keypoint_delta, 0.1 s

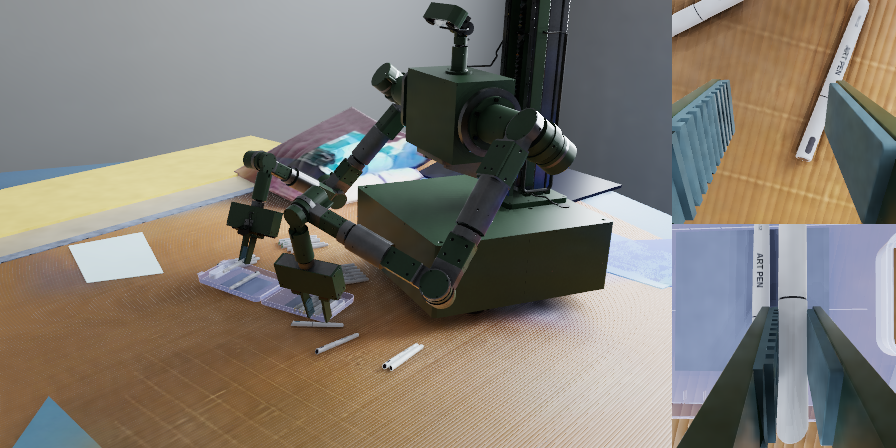R -258 809 1930, -23 91 -35, -85 -1 52, 12. L -40 792 1560, 17 95 28, 87 -1 -50, 42. Camera 876, 0 34 94, 100 0 0

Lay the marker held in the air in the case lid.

R500500500490500506510500494 L518515499513498484519499508
